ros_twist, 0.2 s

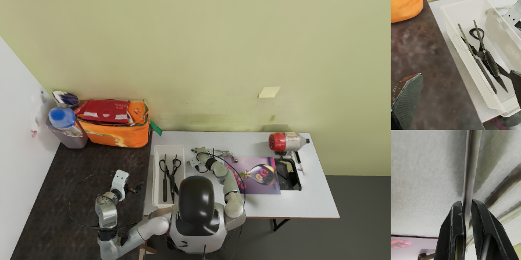R 376 -68 16, 23 -22 -95, 91 39 13, 7. L 161 280 255, 73 -33 -60, -37 -93 5, 82. Camera -152 21 1124, 56 -1 -83, 0 -100 1

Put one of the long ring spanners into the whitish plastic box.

right_twist: {linear: {x: -0.010, y: -0.004, z: 0.068}, angular: {x: -0.04, y: 0.01, z: 0.01}}
right_gripper: {position: 0.000}
left_twist: {linear: {x: 0.000, y: 0.000, z: 0.000}, angular: {x: 0.00, y: 0.00, z: 0.00}}
left_gripper: {position: 0.082}
